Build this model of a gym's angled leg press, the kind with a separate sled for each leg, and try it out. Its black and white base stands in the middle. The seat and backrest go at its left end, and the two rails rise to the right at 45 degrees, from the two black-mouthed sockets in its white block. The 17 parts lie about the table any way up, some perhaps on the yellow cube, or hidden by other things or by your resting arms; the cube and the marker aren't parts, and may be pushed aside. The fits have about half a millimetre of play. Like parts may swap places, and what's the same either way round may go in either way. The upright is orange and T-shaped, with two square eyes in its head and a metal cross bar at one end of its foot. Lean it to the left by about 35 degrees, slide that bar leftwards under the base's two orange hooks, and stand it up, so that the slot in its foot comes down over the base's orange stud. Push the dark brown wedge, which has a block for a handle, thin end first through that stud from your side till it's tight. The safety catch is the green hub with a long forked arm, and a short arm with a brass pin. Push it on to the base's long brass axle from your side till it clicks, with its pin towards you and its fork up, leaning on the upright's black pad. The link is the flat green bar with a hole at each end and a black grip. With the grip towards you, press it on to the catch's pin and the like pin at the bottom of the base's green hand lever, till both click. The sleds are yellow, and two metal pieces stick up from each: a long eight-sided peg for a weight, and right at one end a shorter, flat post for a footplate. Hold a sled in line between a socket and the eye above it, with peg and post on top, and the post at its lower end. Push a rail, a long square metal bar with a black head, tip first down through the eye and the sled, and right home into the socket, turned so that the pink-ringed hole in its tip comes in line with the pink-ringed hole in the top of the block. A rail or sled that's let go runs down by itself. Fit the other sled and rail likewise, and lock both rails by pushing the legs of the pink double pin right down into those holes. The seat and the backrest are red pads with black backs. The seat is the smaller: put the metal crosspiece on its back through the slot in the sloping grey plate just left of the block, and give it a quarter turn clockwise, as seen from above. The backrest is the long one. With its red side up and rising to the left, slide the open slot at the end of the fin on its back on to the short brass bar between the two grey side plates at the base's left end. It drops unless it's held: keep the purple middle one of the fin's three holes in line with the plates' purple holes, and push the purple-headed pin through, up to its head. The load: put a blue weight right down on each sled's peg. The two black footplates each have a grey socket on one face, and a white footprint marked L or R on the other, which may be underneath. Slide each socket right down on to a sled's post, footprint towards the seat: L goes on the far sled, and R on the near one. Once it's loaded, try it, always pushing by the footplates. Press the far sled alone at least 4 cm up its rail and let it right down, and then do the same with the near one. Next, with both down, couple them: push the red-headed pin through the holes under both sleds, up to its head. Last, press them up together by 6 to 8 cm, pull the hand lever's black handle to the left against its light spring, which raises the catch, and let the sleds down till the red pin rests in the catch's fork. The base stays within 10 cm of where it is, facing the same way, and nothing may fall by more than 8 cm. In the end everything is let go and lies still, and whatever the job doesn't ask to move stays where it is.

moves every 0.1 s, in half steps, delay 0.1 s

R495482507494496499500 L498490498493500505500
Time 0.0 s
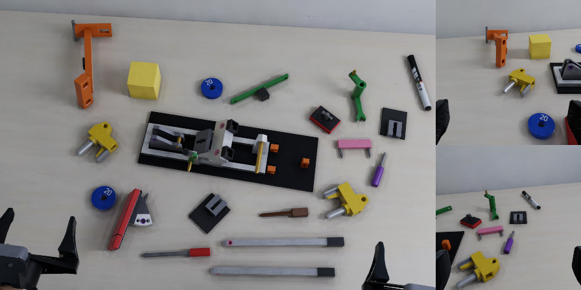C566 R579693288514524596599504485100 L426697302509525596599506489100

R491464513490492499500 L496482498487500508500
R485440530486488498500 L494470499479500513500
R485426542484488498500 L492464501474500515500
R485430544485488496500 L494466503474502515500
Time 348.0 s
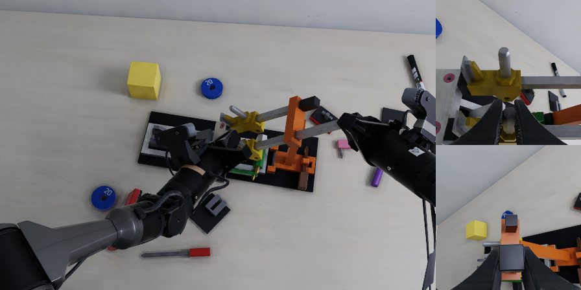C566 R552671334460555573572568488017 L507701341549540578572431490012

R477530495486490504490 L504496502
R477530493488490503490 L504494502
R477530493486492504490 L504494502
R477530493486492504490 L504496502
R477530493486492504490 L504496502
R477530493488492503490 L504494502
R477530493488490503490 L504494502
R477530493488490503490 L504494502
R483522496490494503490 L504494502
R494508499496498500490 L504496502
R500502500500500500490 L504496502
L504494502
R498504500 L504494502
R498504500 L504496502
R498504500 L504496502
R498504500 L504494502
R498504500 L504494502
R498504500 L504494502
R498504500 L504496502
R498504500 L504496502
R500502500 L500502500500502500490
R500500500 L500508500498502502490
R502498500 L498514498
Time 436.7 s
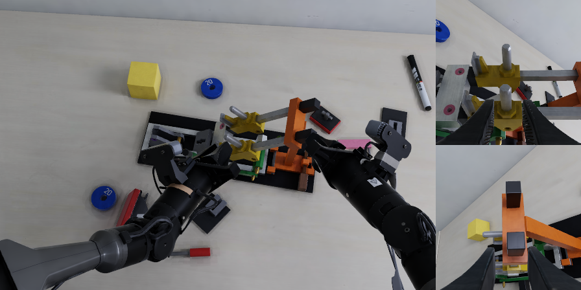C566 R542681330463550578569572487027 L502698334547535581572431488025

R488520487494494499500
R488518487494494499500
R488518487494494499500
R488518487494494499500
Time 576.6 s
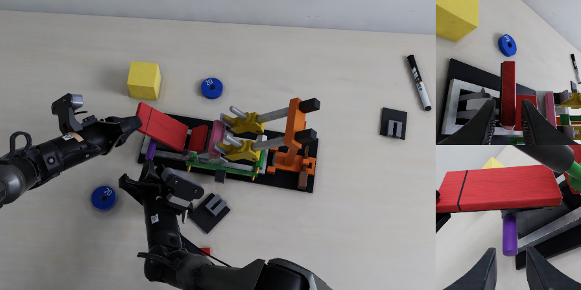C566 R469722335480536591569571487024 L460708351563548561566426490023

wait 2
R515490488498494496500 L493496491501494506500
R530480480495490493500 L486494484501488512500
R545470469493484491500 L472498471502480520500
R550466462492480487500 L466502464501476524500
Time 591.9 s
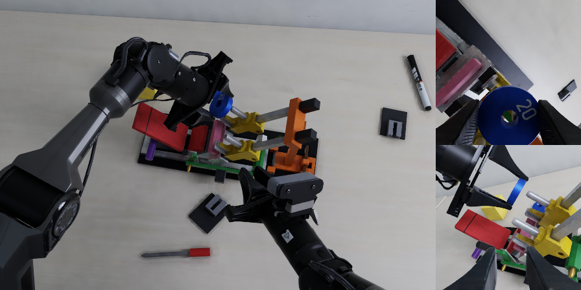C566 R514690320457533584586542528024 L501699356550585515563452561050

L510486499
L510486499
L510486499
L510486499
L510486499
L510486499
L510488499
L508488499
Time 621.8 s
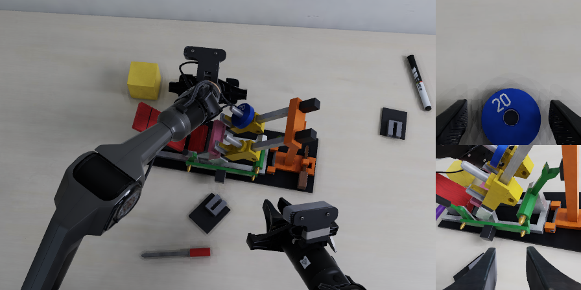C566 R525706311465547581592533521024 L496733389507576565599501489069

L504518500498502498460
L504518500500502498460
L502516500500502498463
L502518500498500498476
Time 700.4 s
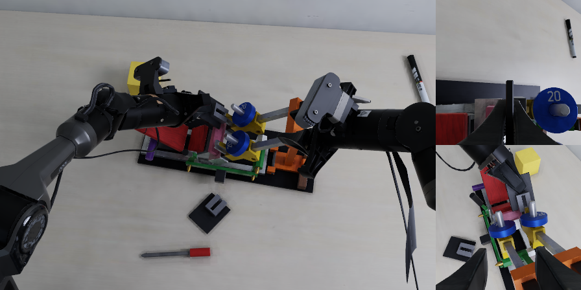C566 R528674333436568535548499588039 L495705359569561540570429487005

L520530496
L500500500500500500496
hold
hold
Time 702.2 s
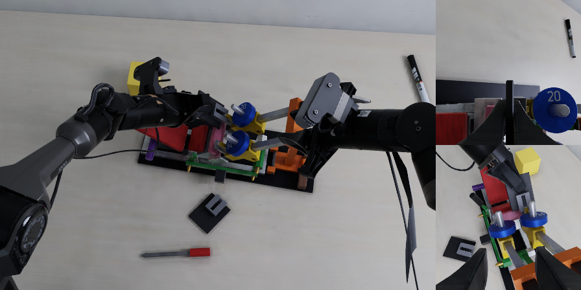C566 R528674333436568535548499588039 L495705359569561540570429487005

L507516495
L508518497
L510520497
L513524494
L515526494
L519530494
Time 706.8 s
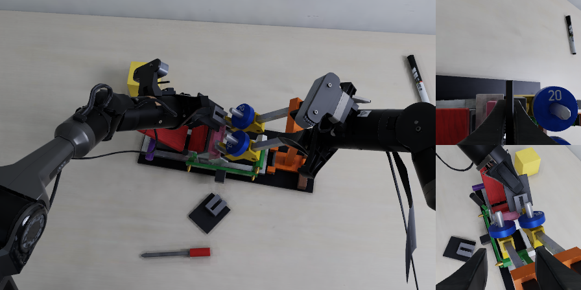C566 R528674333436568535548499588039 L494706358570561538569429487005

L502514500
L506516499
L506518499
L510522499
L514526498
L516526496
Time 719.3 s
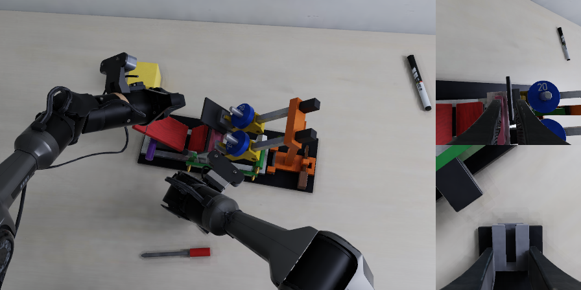C566 R499735316518597519573500431027 L482694356568557546570432480014

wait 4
R500480500 L493492495502500498500
R502460500 L489482491504502498500
R500440482499502508490 L485474490506502497500
R496422468500504518490 L482468486508502497500
R494416452501506528490 L486470482508502497500
R495420440500508532490 L487474479508504499500
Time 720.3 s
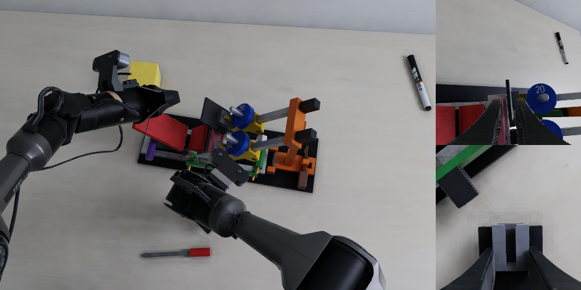C566 R500728314514597519571503430027 L479691356568555548570432478014

R491434445500508532490 L490478481506504497500
R486434451498514536490 L489476479506502497506
R483434456497520541490 L487476477506502497506
R488434469493526543490 L477474473510500499500
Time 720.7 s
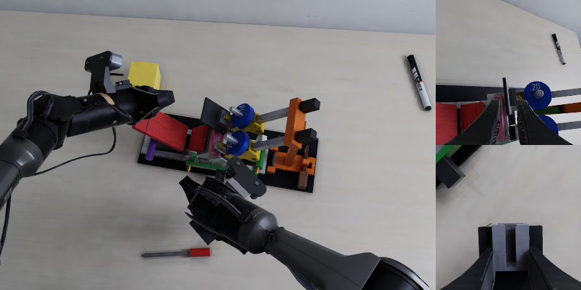C566 R500717306500598518565514425027 L477688354568554550570433476018

R492436483491530541490 L468476468512498501500
R511440509486534538490 L462498466508498503500
R525442523484536534490 L460518468503496506500
R516448546488534532490 L469526477
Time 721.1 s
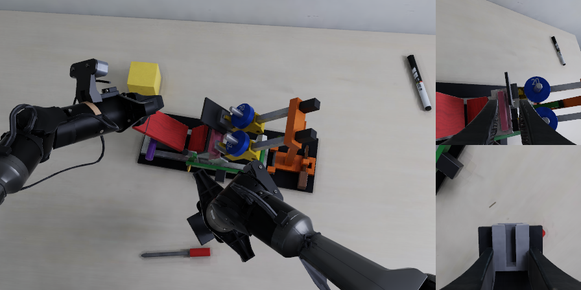C566 R501709304483597514547521414027 L472686350566552553572436474019

R501450560489528529490 L480522484496498502500
R489456558495520525490 L487512491
R473462562499514522490 L493504493
R461472565501510522490 L497502492
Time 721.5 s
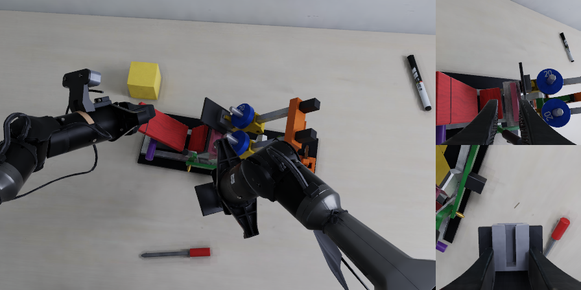C566 R503702314472595514528522407027 L469689348565554553573437476019

R454474574503510522490 L499500494
R464478553504506516490 L499496494
R460478555506504515490 L499496494
R455478564508506517490 L499496494
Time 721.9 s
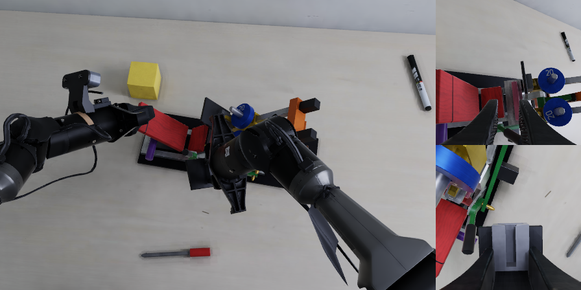C566 R498701324465592516520524405027 L468690348565555553574437476019

R455478564508506519490 L499498494
R457480565508506519490 L499496494
R457480565508506519490 L500498496
R461480559510504517490 L500498496
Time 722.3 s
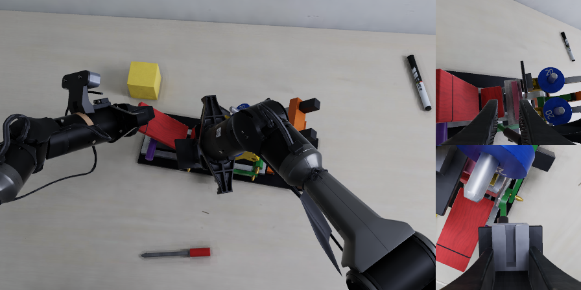C566 R492700333459589520515528405027 L468690347565555553574437476019

R466480550510504515490 L500498496
R471480542508502513490
R472480540508502513490
R474480537508502513490 L500498496
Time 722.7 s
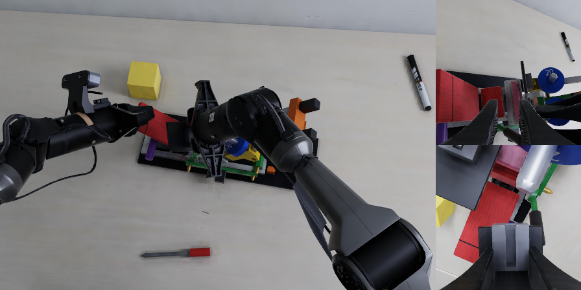C566 R488700341455586523511531406027 L468690347565555553574437476019

R474482535507502511490
R476480535507502511490
R476480535507502511490
R481480526507502511490
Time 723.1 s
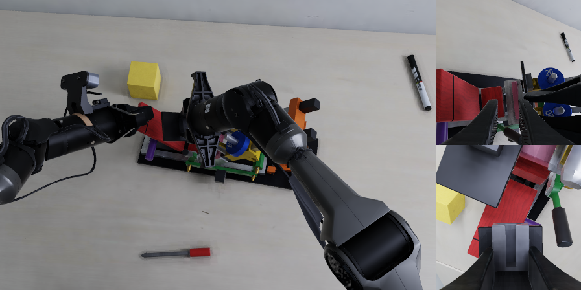C566 R485700346453584526508533406027 L468690347565554554573437476019

R483482524507502511490
R482480522507502511490
R483480524507502509490
R484480520505502509490
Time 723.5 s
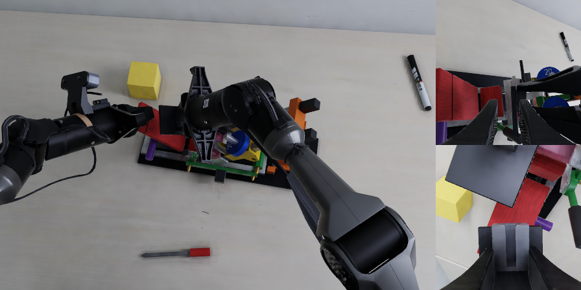C566 R484700349451583528506535406027 L468689347565554553573436476019

R484480520505502509490
R484480522505502509490
R484480522505502509490
R486480518505502509490
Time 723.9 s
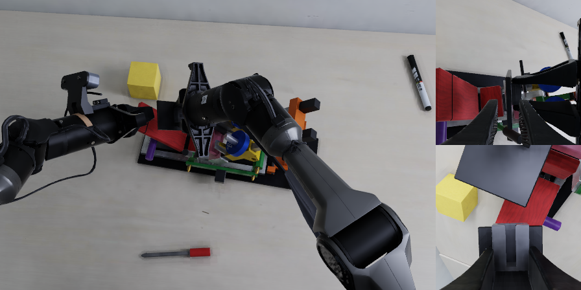C566 R483701351450582529505536407027 L468689347565554553573436476019

R489480511505502507490
R491480509505500507490
R491480507505500507490
R491480507505500505490
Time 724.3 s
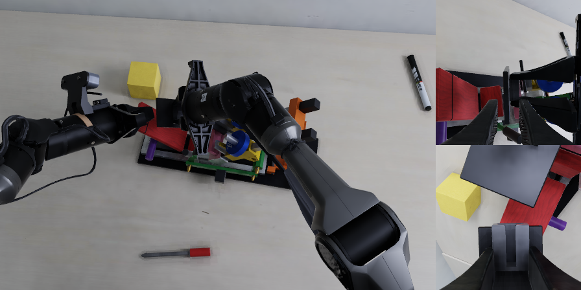C566 R482700352449581529504536407027 L468689347565554553573436476019

R491480507505500505490
R491480505505500505490
R491482505505500505490
R491482505505500505490
R491482505505500505490
R493482505
R493482505
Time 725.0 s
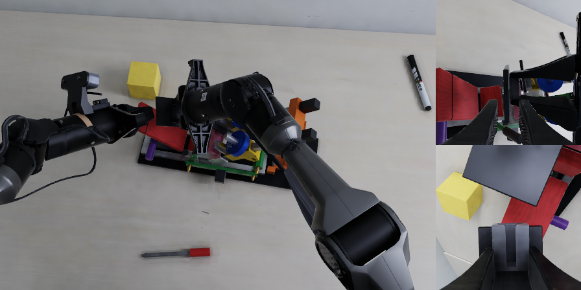C566 R482700352449580530503537407027 L468689347565554553573436476019

R492484503
R492484503
R492484503
R492484503
R492484503
R492484503
R494486503
R496488500
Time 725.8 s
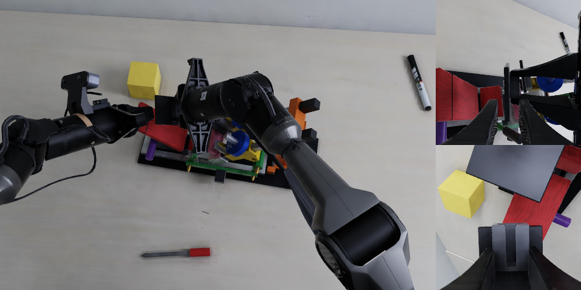C566 R482699353448580531502537407027 L468689347565554553573436476019

R498494500
R498494500
R498494500
R498494500
R500496500
R500496498
R500496498
L509510509
L518518516
L516518516
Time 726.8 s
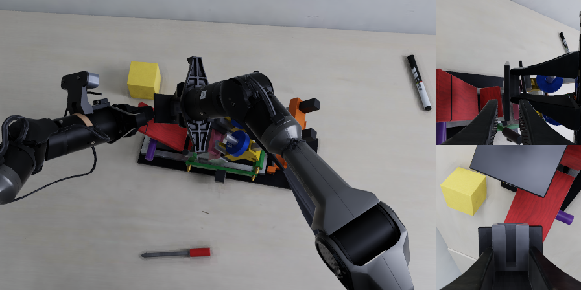C566 R481699353447579531502538407027 L469689347565554554573436475019

L516522520498500500500
L515520522
L512516519
L512514519
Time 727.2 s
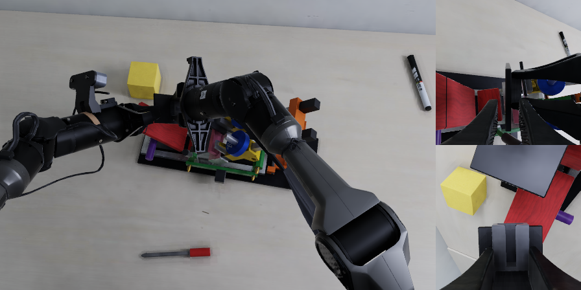C566 R481699353447579531502538407027 L471692349566554552572435476019

L512512517
L512512519
L512514519
L512514519
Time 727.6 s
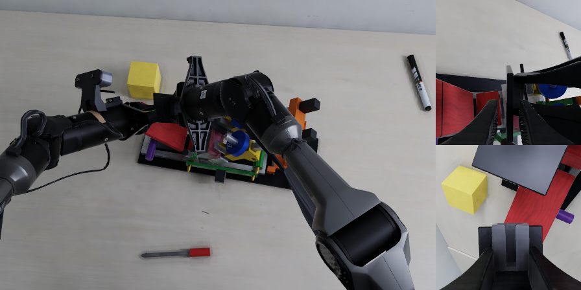C566 R481698353447579531502538408027 L473694350566554552572435476019

L512514517
L508510515
L505508511
L501506510502498502480
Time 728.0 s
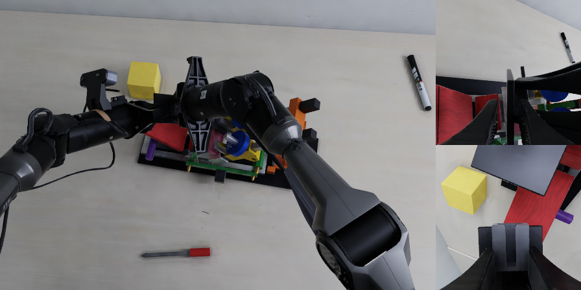C566 R481698353447579531502538408027 L474695352566554553572435476019

L501506508502498502480
L501506508500498502493
L503508506
L503508506
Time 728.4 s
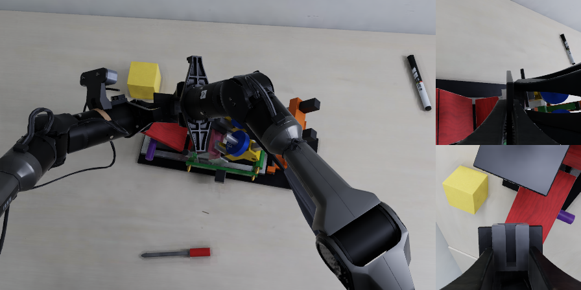C566 R481698353447579532502539408027 L474695352566553553572436475005

L501508506
L501508506
L501508506
L501508506
L503508506
L501508506
L500506504
L498506504
L498504504
L498504504
L498506504
L498506504
L498504504
L498504504
L498504504
L498504504
L498504504
L498504504
L498504504
L498504504
L498504502
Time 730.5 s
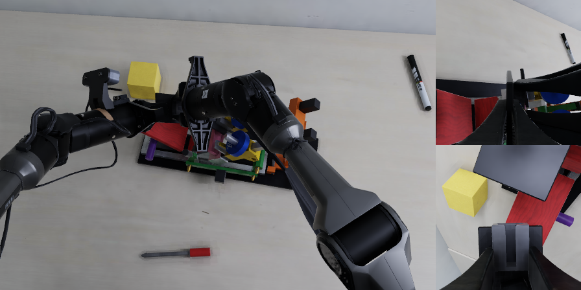C566 R482699353447579531502538408027 L475695352566553553572436475005

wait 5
R498498500500500500514
R498498500500500500513
R498498500500500500510
L502494498
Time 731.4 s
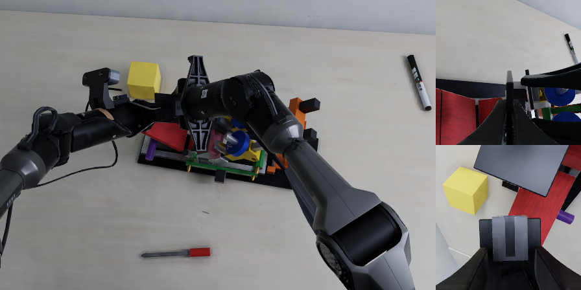C566 R481698353447579531502538408038 L474696353564555553573436477005

R504506504 L504492496
R504506504 L504492496
R514492496 L504492496
R525478491 L504492496
R540462483 L504492496
R552456480 L504492496
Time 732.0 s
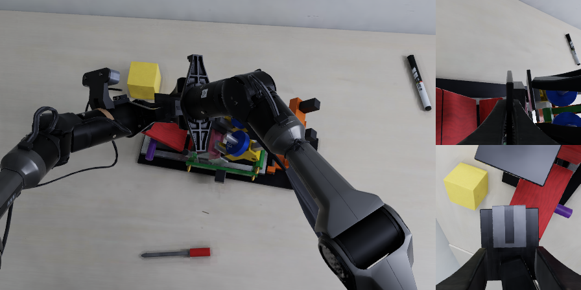C566 R482695352446578531502538408039 L474697353564555553573436477005

R571464490503502488500 L504492496
R584472498508502481500 L504492496
R575486503508502479500 L504494496
R583490506507502477500 L502492496
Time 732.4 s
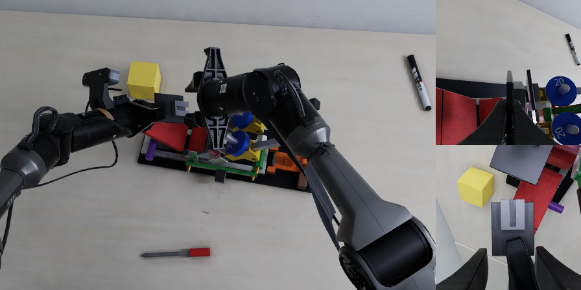C566 R491686350449579534502540409039 L474697353564555553573436477005

R589490506507504475500 L502494496
R579494503505504477500 L502494496
R581500506504508481500 L513476490500508496496
R582506508500512484500 L520460485499512492496
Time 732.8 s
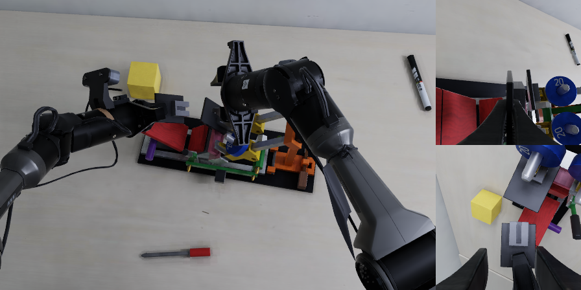C566 R502681350457582538504544410039 L475697353565555553573436477005

R580512509497514488500 L537452475493520491496
R575516505495516489500 L548452466487526493496
R559516503495512493500 L550476462478528501496
R546516501497510492500 L549502458472528505496
